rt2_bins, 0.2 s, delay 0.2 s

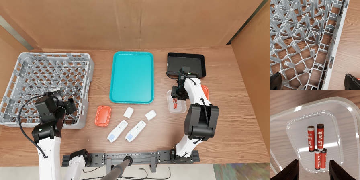R 341 -301 67, -4 1 -100, -26 -97 1, 31. L 286 325 227, 65 16 -74, 23 -97 -1, 72. Camera 54 -33 945, 37 0 -93, -4 -100 -1

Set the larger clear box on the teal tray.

0 120 116 132 135 116 141 167 128 128 128 128 128 128 59
